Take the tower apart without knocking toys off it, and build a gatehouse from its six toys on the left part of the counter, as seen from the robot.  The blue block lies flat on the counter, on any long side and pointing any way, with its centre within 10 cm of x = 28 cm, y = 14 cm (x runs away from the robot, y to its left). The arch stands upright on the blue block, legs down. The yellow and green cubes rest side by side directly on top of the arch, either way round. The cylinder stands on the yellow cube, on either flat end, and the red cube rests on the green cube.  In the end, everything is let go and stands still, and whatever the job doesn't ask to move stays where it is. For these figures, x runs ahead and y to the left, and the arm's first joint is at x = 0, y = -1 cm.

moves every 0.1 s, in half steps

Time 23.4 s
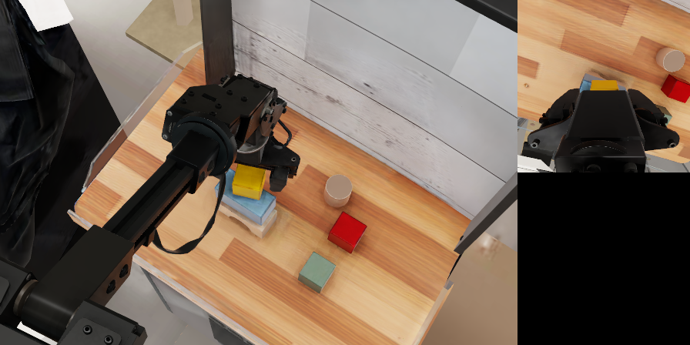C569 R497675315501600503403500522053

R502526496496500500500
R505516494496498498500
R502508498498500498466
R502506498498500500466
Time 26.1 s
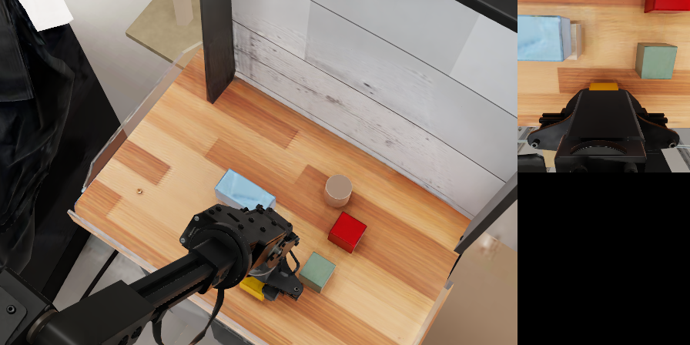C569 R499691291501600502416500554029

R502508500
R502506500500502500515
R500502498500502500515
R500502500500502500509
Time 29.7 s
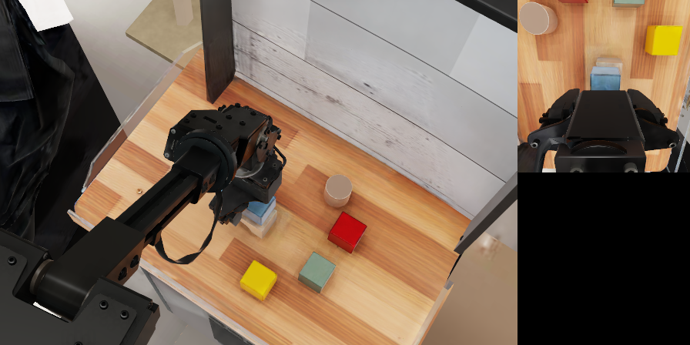C569 R495684312503600499553499585052

R499518494
R499508494498500500466
R499504494498500502466
R498502496500500502480
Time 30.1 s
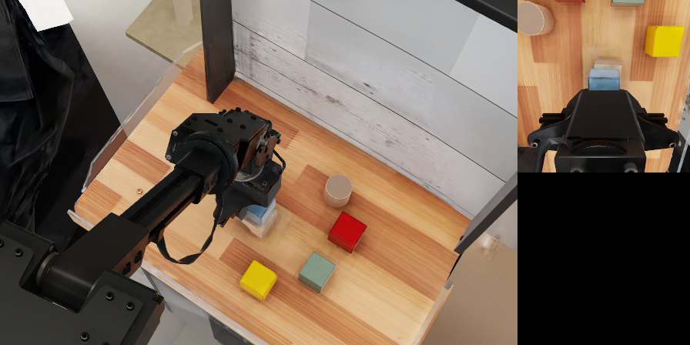C569 R495685312503600499553500585029

R498500498500500500491
R498502496500500500491
R500502496500498500491
R506472503504496498490
R513442509510494497490
R503436506506460497490
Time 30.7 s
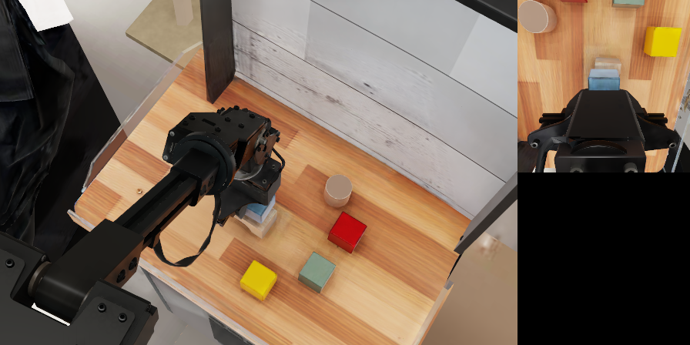C569 R495682312503600500546499589029

R494436503504428496490
R471454507502422496490
R447472505500424498490
R421510507496422502490
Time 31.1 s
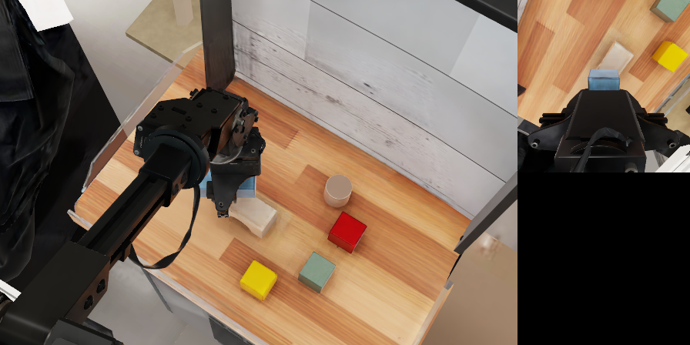C569 R489675313503600503494498600028

R407540510494422503490
R415554502494418503490
R429552506498418502490
R456550500498422502490
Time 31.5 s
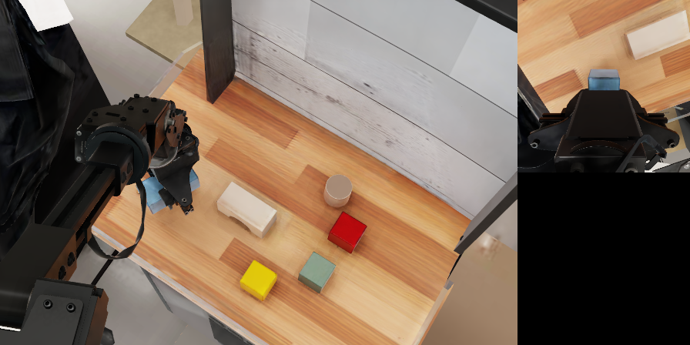C569 R474684314502600502439500579028

R476548500500420502490
R492538499498450500490
R498526498498478500490
R500512500500490500490
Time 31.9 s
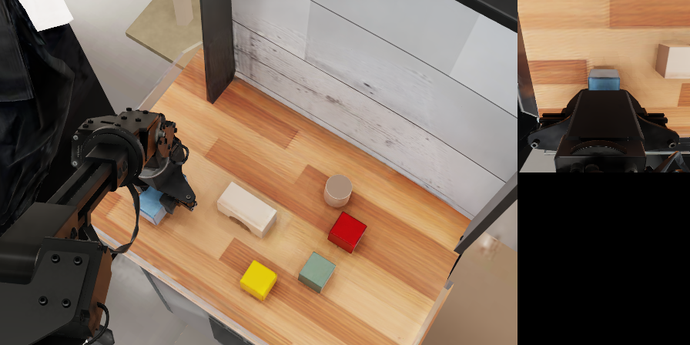C569 R472691315501600502417500556028

hold
hold
hold
R499502506
R499506512502498500490
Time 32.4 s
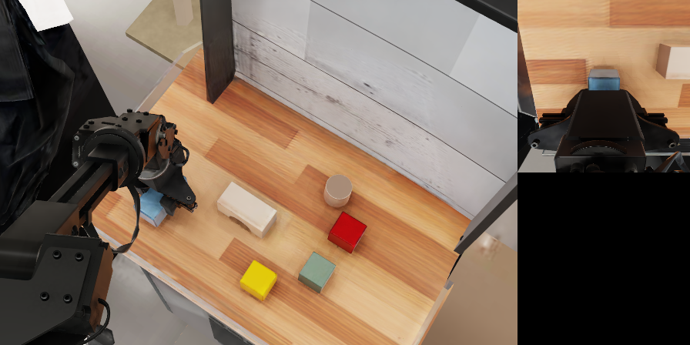C569 R473692314501600501417500556028

R499504510502498500515
R497502506500498500515
R498500504502498500510
hold
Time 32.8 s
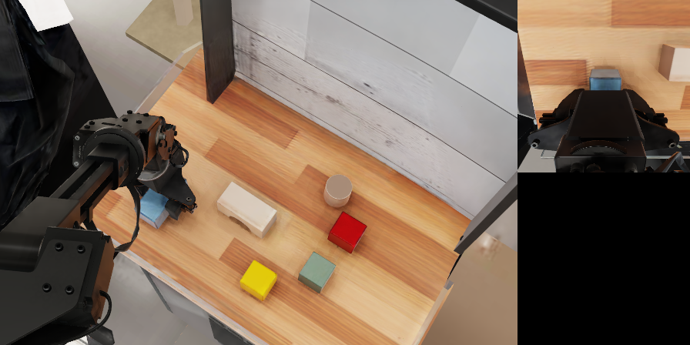C569 R472692315501600501416500555042

hold
hold
hold
R504476502504506500510
R506452505506514501510
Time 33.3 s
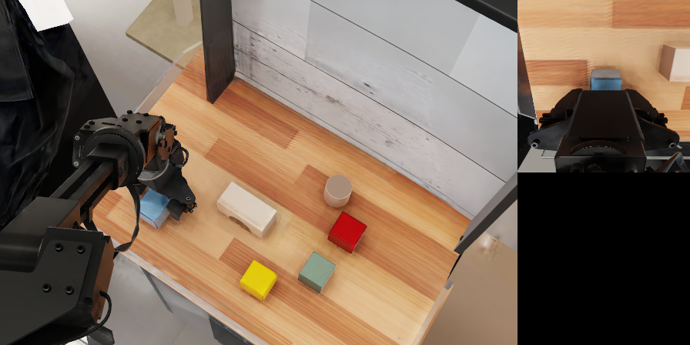C569 R472691315501600502417500555049

R510438501504542498506
R514428501504570498500
R530436497504578498500
R547444494504578498500
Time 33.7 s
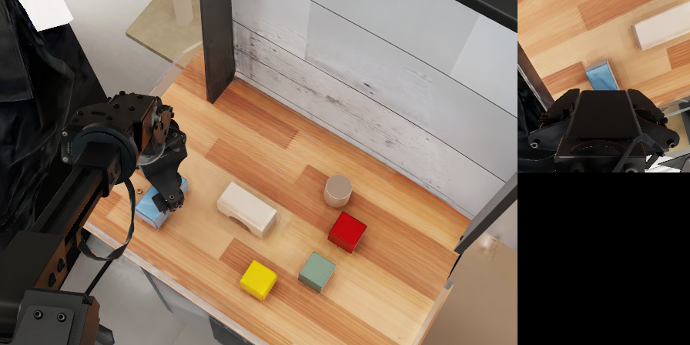C569 R473680315501600503452498587052

R576474485498582500500
R592502480492582499500
R592518478492584499500
R584522483498584498500
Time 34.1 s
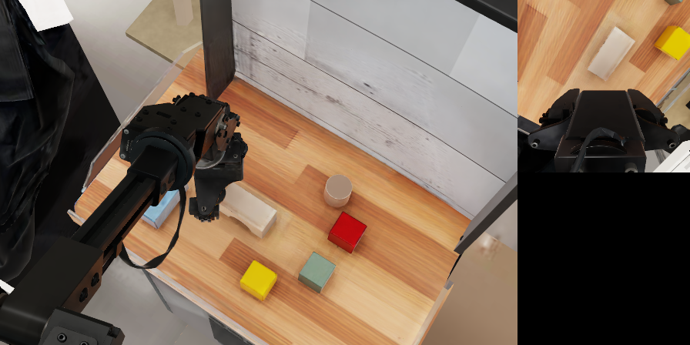C569 R488679312502600501508499600052

R562530485498584498500
R543536486498582498500
R525530490498552500500
R513524489496526500500
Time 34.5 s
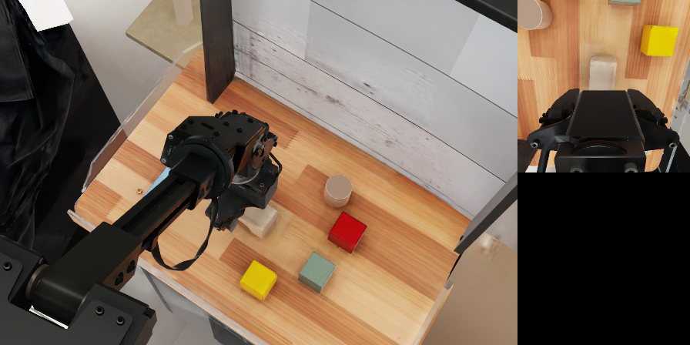C569 R494684311502600499551500586052

R509514495498514500500
R507506495
R509500495
R508500497
R506500497
R507500495
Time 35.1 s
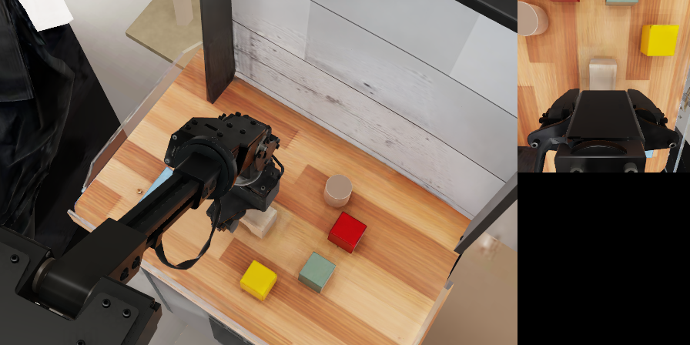C569 R495685311502600499554500584052

R506500497
R504500498
hold
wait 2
R502512500
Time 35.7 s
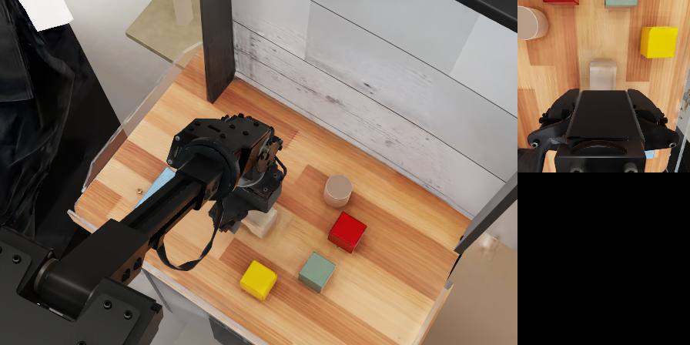C569 R495685311502600500555499584052

R502524500
R500532498
R499536494
R497528494
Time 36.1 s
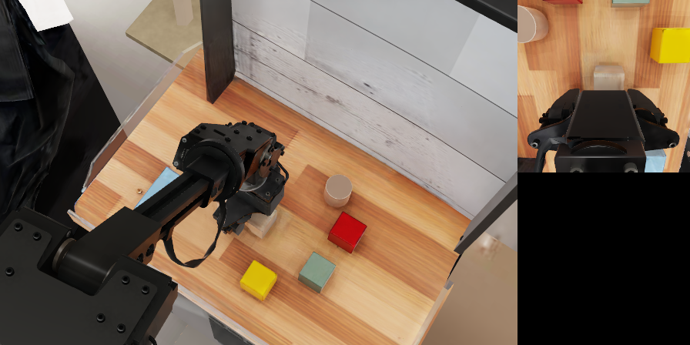C569 R496690312503600500555498583052

R492518497498502502500
R494508497500502502466
R494504497500500502466
R496504498498500502480
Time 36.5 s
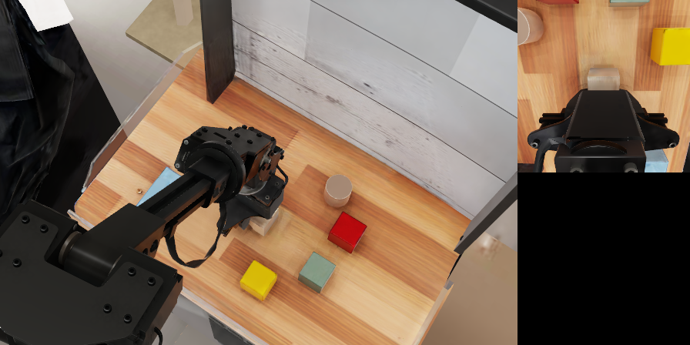C569 R496692312503600500556498583029

R496504498498500502491
R494502497498500502491
R496502498498500502491
R500476504504494498490
R501450510508488497490
R489440511506456497490
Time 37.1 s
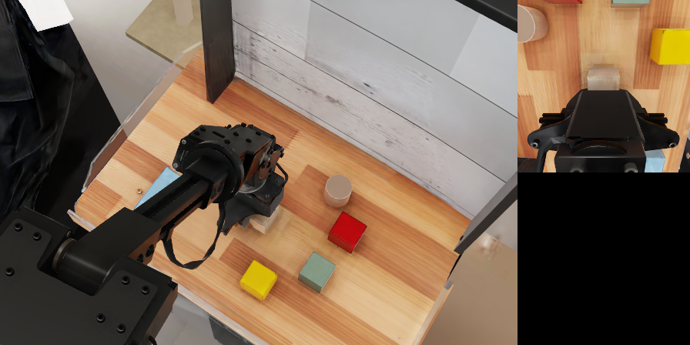C569 R496689311503600501550498587029

R475430510503424494490
R451434508502420496490
R425440511502418498490
R416454515502416498490
